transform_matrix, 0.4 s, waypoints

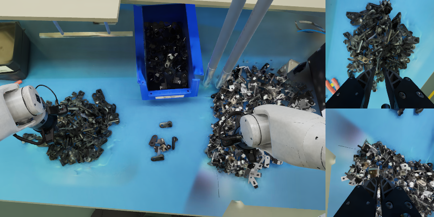R 309 -252 104, 0 0 -100, 96 27 0, 2. L 321 363 106, 1 0 -100, -91 -42 -1, 18. Camera 149 -11 974, 29 2 -96, 7 -100 0
right matrix: -0.273 0.962 0.001 0.309 0.962 0.273 0.000 -0.252 0.000 0.001 -1.000 0.104; gripper: 0.002
left matrix: 0.420 -0.907 0.007 0.321 -0.907 -0.420 0.005 0.363 -0.001 -0.009 -1.000 0.106; gripper: 0.018

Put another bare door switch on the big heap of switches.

right matrix: -0.264 0.965 0.000 0.308 0.965 0.264 -0.004 -0.303 -0.004 -0.001 -1.000 0.089; gripper: 0.000
left matrix: 0.420 -0.908 0.006 0.320 -0.908 -0.420 0.003 0.363 0.000 -0.007 -1.000 0.106
